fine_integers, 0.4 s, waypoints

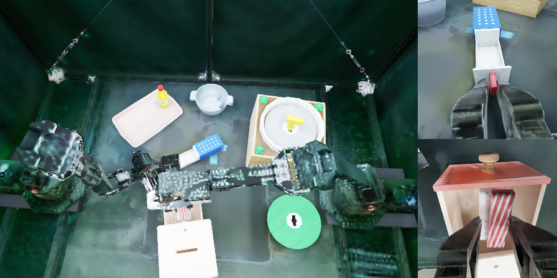R -70 53 99, 2 -8 -100, 23 -97 9, 33. L 70 116 21, 48 -81 -34, -86 -51 0, 8. Camera -232 -27 927, 41 2 -91, 5 -100 1
-6983,5257,9903,30368,3475,129,3344,6980,11647,2137,19016,-10829,13335,752

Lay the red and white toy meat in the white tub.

-7177,5402,14543,30644,3642,183,0,6902,11587,2128,19051,-10864,13377,0
